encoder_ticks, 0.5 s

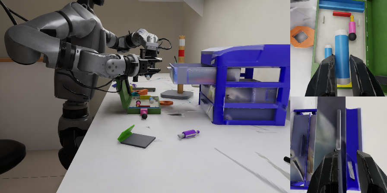R joints 36 -51 -7 -41 -44 -13 -12, 218 -148 162, 86 50 -5, 6 -2 100, 19. L joints -66 62 -48 -25 -44 51 -57, 216 27 114, -17 -65 -74, -98 12 12, 14. Camera 85 -795 208, 14 97 -21, 99 -14 0
2460,1468,1969,1579,1550,1901,1911,19,1293,2758,1501,1766,1547,2634,1398,14

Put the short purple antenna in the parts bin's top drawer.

2626,1473,1755,1476,1788,1963,2001,32,1070,2719,1493,1942,1567,2703,1227,0
